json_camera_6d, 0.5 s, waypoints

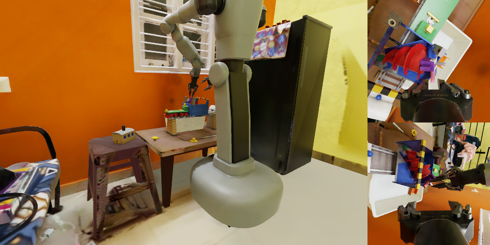R 176 -334 1610, -75 60 -29, -36 -73 -59, 79. L 66 -233 1535, -16 84 52, -87 -37 33, 22. Camera 450, 1 -97 -25
{"right": {"position": [0.176, -0.334, 1.610], "rotation": [0.559, 0.336, -0.758, -0.359, -0.726, -0.587], "gripper": 0.079}, "left": {"position": [0.066, -0.233, 1.535], "rotation": [-0.465, 0.399, -0.791, -0.871, -0.367, 0.327], "gripper": 0.022}}

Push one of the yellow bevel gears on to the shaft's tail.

{"right": {"position": [0.176, -0.334, 1.610], "rotation": [0.559, 0.337, -0.757, -0.359, -0.725, -0.588], "gripper": 0.080}, "left": {"position": [0.071, -0.250, 1.525], "rotation": [-0.465, 0.401, -0.789, -0.871, -0.366, 0.327], "gripper": 0.023}}
